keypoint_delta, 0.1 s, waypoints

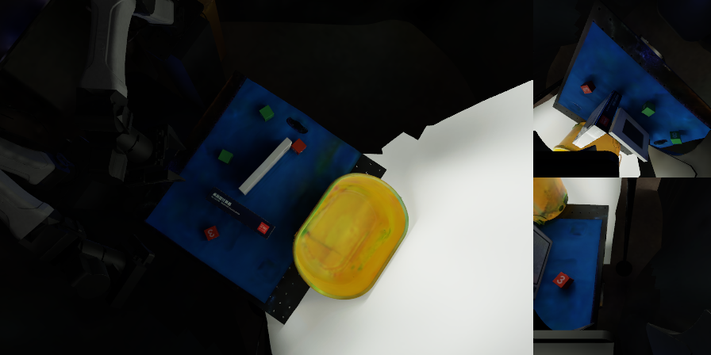R -294 949 -106, 54 77 -35, -54 0 -84, 74. L -187 872 128, 29 93 -24, -6 27 96, 74. Camera 1066, 0 99 11, 100 0 0

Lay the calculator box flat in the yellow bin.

R500501500500498500500499500 L499528463540480527486520525
